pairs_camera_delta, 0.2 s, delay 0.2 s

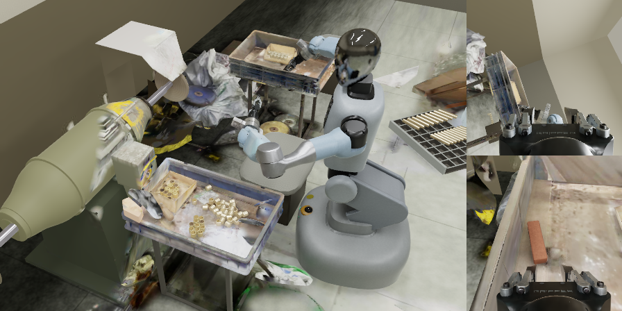R 305 -513 3070, -61 41 68, 35 -63 69, 38. L 113 -271 2420, 16 -66 73, 34 -66 -67, 49. Camera 1629, 0 -77 -64

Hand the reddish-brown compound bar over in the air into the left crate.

R: position x=-35 y=+1 z=+3 rotation rx=+1.4 ry=-5.2 rz=-2.2 grip=+1 | L: position x=+0 y=+0 z=+0 rotation rx=+0.1 ry=-0.1 rz=-0.1 grip=+1
